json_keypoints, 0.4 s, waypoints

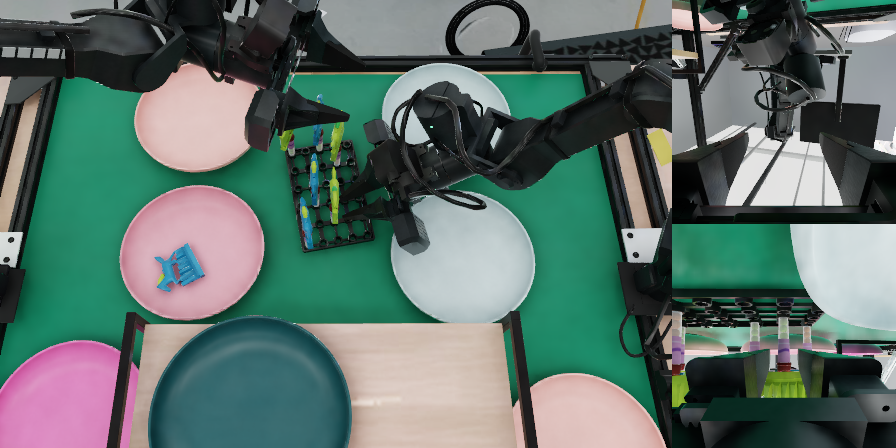R 105 -36 47, -20 86 -47, -98 -22 1, 24. L 159 -31 239, -27 -95 -17, 96 -27 -1, 67. Camera -220 -14 749, 39 -1 -92, -1 -100 0
{"right": {"points": [128.6, -139.9, 103.4, 126.4, -31.7, 47.2, 83.7, -41.1, 47.7]}, "left": {"points": [191.2, 83.0, 259.1, 200.8, -42.6, 238.6, 117.1, -18.9, 239.2]}}

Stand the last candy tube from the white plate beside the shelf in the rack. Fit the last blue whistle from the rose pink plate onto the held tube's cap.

{"right": {"points": [136.2, -168.0, 123.1, 133.9, -59.7, 67.0, 91.0, -69.4, 67.3]}, "left": {"points": [191.2, 83.1, 259.2, 201.3, -42.7, 238.7, 116.4, -18.7, 239.3]}}
